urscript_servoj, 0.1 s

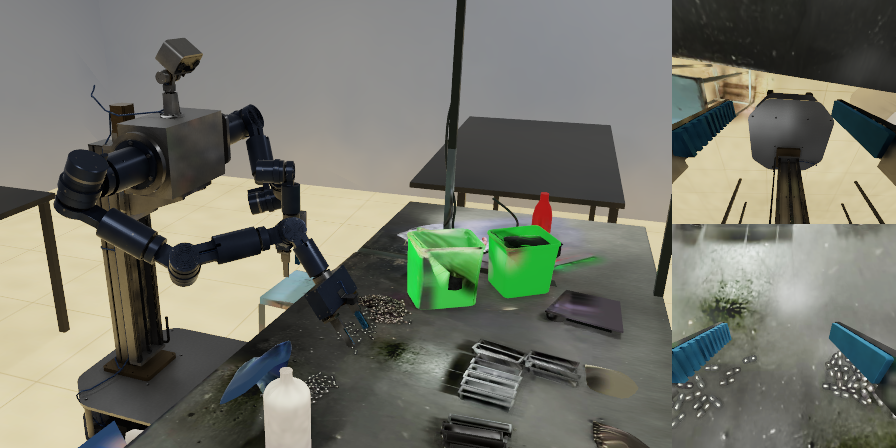R joints 152 -100 37 46 15 -73 -130, 732 -228 96, 57 -3 -82, -6 -100 0, 92. L joints -118 -119 150 -86 -14 123 -75, 415 70 105, 0 -1 -100, 7 -100 1, 92. Torso joints 529. Base. Camera 1195 -1586 911, -34 88 -34, 93 36 0
servoj([2.6471, -1.7498, 0.6483, 0.8017, 0.2580, -1.2666, -2.2768]) # right
rq_move(1) # right
servoj([-2.0666, -2.0759, 2.6118, -1.4950, -0.2425, 2.1436, -1.3060]) # left
rq_move(0) # left
set_torso([0.529])
set_base([0.000, 0.000, 0.0000])

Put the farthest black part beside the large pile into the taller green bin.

rq_move(3) # left
set_base([0.010, -0.001, -0.0015])
